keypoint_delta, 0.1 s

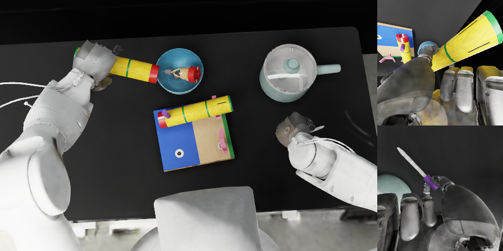R 311 1228 301, 44 88 17, 35 0 -94, 13, tips -50 -82 194, -48 -102 194, -30 -76 98, -10 -80 92, 9 -86 81. L -212 1051 456, -3 92 38, 22 -37 90, 45, tips -49 69 195, -50 126 196, -25 80 96, -5 82 91, 13 87 82. Camera 1283, 0 96 26, 100 0 0

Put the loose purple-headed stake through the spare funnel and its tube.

R496491505493503493488503509t500500500m500500500 L500500500498504492502497508i500500500m500500500
